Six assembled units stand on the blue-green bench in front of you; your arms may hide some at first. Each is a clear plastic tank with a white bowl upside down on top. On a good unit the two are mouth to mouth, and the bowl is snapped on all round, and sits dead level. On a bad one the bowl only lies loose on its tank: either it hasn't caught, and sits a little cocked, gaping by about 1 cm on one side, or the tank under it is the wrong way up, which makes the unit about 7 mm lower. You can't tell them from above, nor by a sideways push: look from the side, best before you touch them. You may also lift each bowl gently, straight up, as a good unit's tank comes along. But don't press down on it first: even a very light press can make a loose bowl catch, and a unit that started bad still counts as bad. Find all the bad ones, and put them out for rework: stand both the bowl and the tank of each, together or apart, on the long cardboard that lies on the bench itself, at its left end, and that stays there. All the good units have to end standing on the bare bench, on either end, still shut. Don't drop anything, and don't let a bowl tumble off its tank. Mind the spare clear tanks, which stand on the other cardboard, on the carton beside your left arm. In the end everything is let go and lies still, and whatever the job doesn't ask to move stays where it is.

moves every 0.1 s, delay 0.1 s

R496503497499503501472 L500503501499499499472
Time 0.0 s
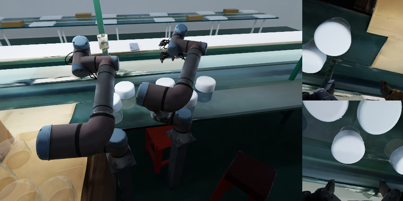C539 R531642546481587546408500461088 L400642488480586547409501459087

R491505494497506503472 L500506502498498497472
R487508491496509504472 L500508503497497496472
R484510489495511505490 L499510504497496495490
R485509490496511505488 L499509504497497495482
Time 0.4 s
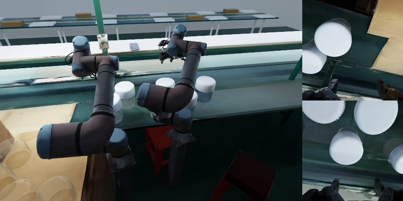C539 R530643545481587545407498465066 L400643488481587546409502458070

R484509489495512505500 L499509504497497495500
R484510489495512505500 L499510504497497494500
R483510489495512505500 L500510504497496494500
R482511488495513505500 L500511504497496494500
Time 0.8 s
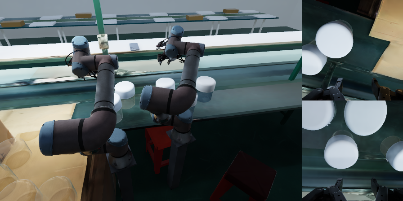C539 R526646542481588543404492474060 L400645489483589543411505456059

R484509489495511505500 L500509504497496495500
R484510489495512505500 L499510504497496495500
R484510489495512505500 L499510504497496495500
R483510489495512506500 L499510505497496494500
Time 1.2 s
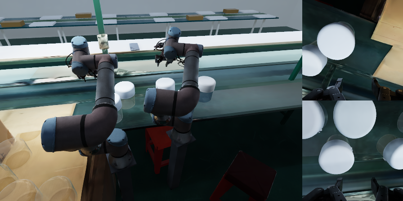C539 R522648540482589541402487484060 L400648490486590540412508453059

R482511488495513506500 L499511505497496494500
R484509489496511505500 L499509504497497495500
R484510489495511505500 L499509504497497495500
R484510489495512505500 L500509504497497495500
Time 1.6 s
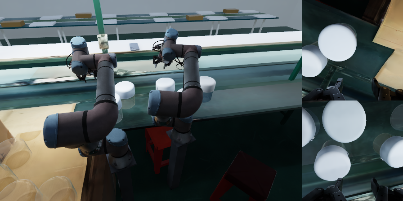C539 R518651537482590540402482495060 L400651491489592538414510450059

R483510489495512505500 L500510504497496494500
R482511488495513505500 L500511504497496494500
R484510490495511505500 L499510504497496495500
R484510489495512505500 L499510504497496495500
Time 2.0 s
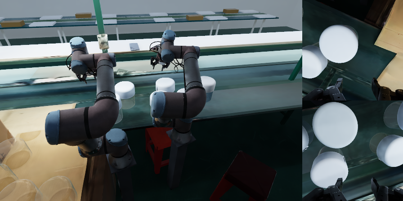C539 R514653534482591538403478506060 L400653492492593535416513447059

R483510489495512505500 L499510504497496495500
R483511489495512506500 L499510505497496494500
R482511488495513506500 L500510505496496494500
R484510490495511505500 L500509504497497495500
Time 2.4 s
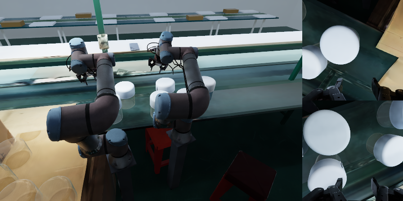C539 R510655531481591536405474516060 L399656493495595532418515444059

R484511490495511505500 L500509504497497495500
R484511490495512505500 L499509504497496495500
R483511489494512505500 L499510504497496494500
R482511488494513506500 L499511505497496494500
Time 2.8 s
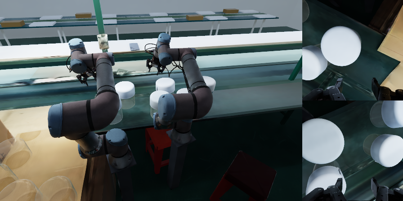C539 R506657529480592534408471526060 L399658494499595530421517441059

R484510489495511505500 L499509504497496495500
R484510489495512505500 L499509504497496495500
R483511489495512505500 L499509504497496495500
R482511489495512505500 L500510504497496494500
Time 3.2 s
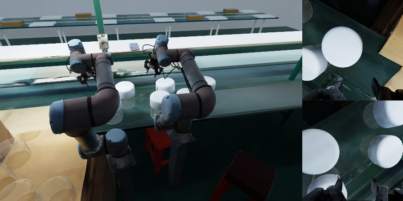C539 R501660526480592532413468537060 L399661495502596527423519438059

R482512489495513506500 L500511505496496494500
R484510490495511505500 L500510504497497495500
R484510490495511505500 L499510504497497495500
R484510489495512505500 L499510504497497495500
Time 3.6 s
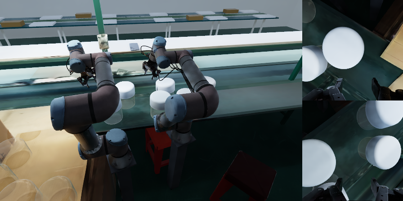C539 R497662524479593531419466547060 L399663496506597524426521436059

R483511489494512505500 L499510504497496494500
R482512488494513506500 L499510505497496494500
R484510490495511505500 L499509504497496495500
R483510489495512505500 L500509504497496495500
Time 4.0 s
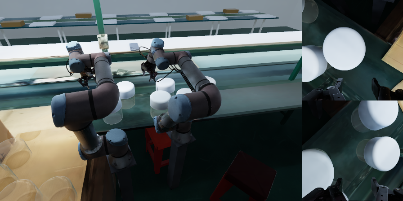C539 R493665521477593529425465556060 L399666497509597522429522433059

R483510489495512505500 L500509504497496495500
R482511489495512505500 L500510505497496494500
R482512488495513505500 L499510505496496494500
R484511490495511505500 L499509504497497495500
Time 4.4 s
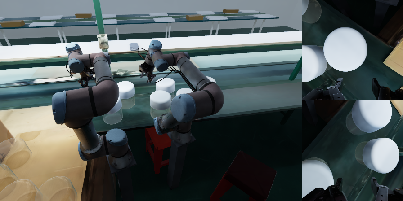C539 R489667518476593527433464565060 L399668498513597520432523430059

R484511489495511505500 L499510504497497495500
R483510489495512505500 L499510504497497495500
R482511489495512506500 L499510505497496494500
R481511488494513506500 L499511505497496494500
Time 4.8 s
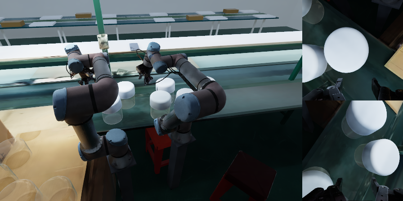C539 R485669516475593526441464572060 L399670499517597518435524428059

R484510490495511505500 L499509504497496495500
R483510489495511505500 L500509504497496495500
R483510489495512505500 L500509504497496495500
R482511488495512505500 L500510505496496494500
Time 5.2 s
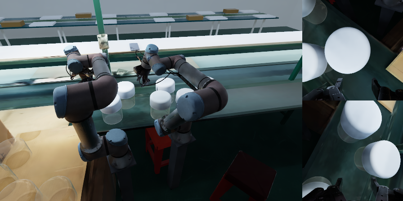C539 R481672513473593525450465579060 L399673500520597516438525425059

R482511488494513506500 L499511505496496494500
R484510489495511505500 L499510505497497495500
R484510489495511505500 L499510504497497495500
R483511489495512505500 L499510504497496495500
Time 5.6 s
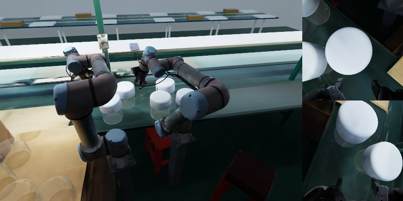C539 R477674510471593523460466585060 L399675501524596514442526423059

R482511489495512506500 L499510504497496494500
R481512488494513506500 L499510505497496494500
R484510490495511505500 L499509505497496495500
R483510489495511505500 L500509505497496495500
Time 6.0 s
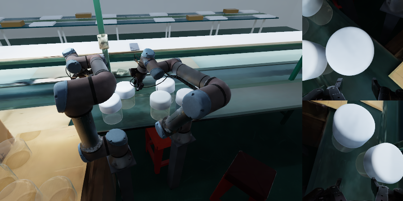C539 R473677508469592523471468590060 L399678502528595512445526420059

R483510489495512505500 L500509505497496495500
R482511488494512505500 L500510505497496494500
R482511488494513506500 L499511505496496494500
R484510490495511505500 L499510504497497494500
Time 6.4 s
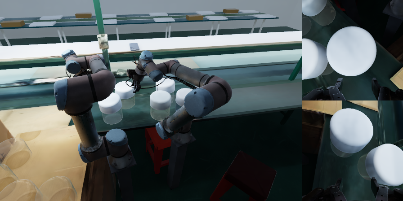C539 R469679505467592522481471594060 L399680503532594510449526418059

R484510489495512505500 L499510504497497495500
R483511489495512505500 L499510504497497495500
R482511488495512505500 L499510504497496494500
R482512488495513506500 L499510505496496494500
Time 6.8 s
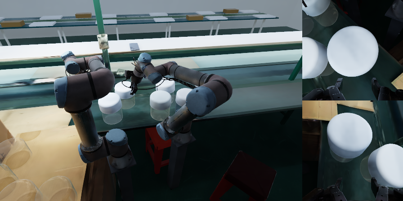C539 R465681503465591521492474596060 L399683504536593509452526416059

R484510490495511505500 L499509504497496495500
R484510489495511505500 L499509505497496495500
R484510490495511505500 L499509504497496495500
R484510489495511505500 L499509504497496495500
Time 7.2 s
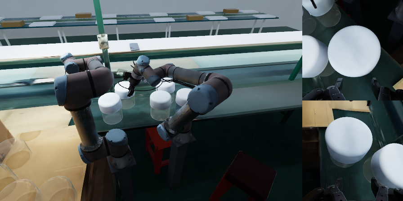C539 R461684500463591521503478598060 L399685505540591507456526414059

R484510490495511505500 L499509504497497495500
R485510490495511505500 L500509504497497495500
R487508492496509504500 L500507504498497496500
R489507493496508503500 L500507503498497496500
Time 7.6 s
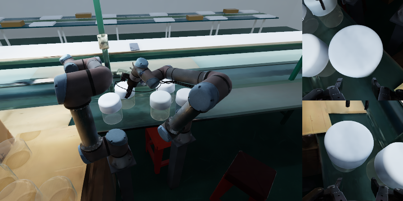C539 R457686498461590521512483598060 L399687506544590506460526412059

R490507493497507503500 L499506503498498497500
R490506494497507503500 L499506503498498497500
R491506494497507503500 L499505503498498497500
R491506494498506502500 L499505503498498497500
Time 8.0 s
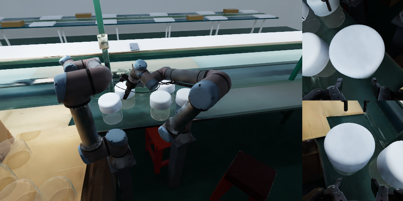C539 R454687496460589521519486597060 L399689506546589506462525411059

R492505495498506502500 L499504502498498497500
R493505495498505502500 L499504502499498498500
R494505496498504502500 L499504502499498498500
R494504496498504502500 L499503502
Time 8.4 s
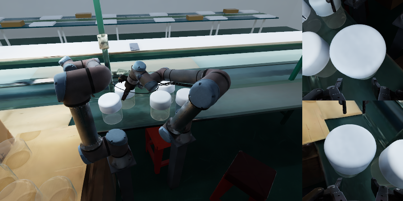C539 R452688495460589521524488596060 L399690507548588505464525410059

R495504497498504502500 L499503502
R495503497498503501500 L499503502499499498500
R496503497499503501500 L500503502
R496503497 L500502502
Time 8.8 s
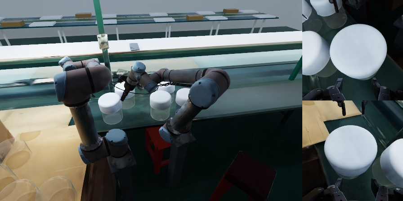C539 R451689494459589521527490596060 L399691507549587505465525410059

R496503498499502501500 L500502501
R497503498
R497503498499502501500 L499502501499499499500
R497502498 L499502501
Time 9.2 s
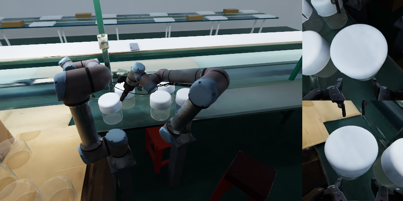C539 R450690494459588521529490595060 L399691507550587505466525409059

R497502498499502501500 L499502501
R497502498
R497503498499503501500 L500501501500499499500
R497503498499503501500 L500501501
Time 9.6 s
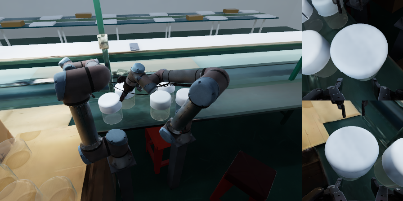C539 R449690493458588521531491595060 L399692508550586504466524409059

R497503498499503501500
R497502498 L500501501499499499500
R498502498
R499501499
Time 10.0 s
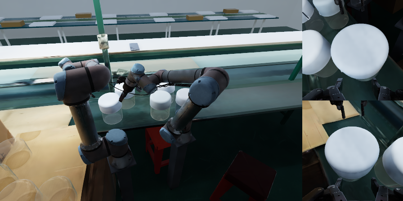C539 R449690493458588522533492594060 L399692508551586505467524409059

hold
hold
hold
hold
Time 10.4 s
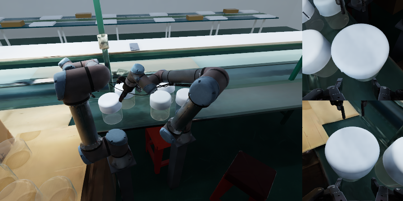C539 R448691492458588522533493594060 L399692508551586504468524408059

R500507500 L500506500
R500513500 L500512500
R500518500 L500518500
R500521501 L500523500
R501523501 L501524500
R501524501 L501525500
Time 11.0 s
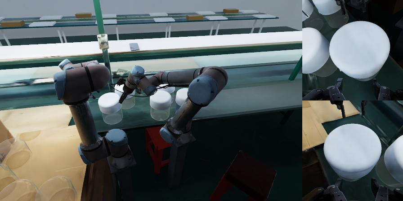C539 R448694492458588522533493594060 L399696508551586504468524408059

R501524501 L501525501
R501525501 L501526501
R500519501 L501520501
R500519501 L501520500
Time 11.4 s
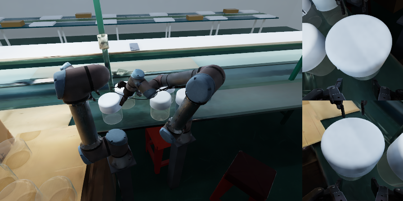C539 R449700493458588522533493594060 L399701508551586504468524408059

R500519501 L502520500
R500521501 L502522500
R500523501 L502524500
R499524501 L502525500
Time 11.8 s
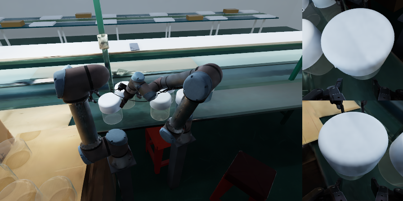C539 R449705493458588522533493594060 L399706508551586504468524408059

R499524501 L502525500
R499524501 L502525500
R500524501 L503525500
R500518501 L502520500
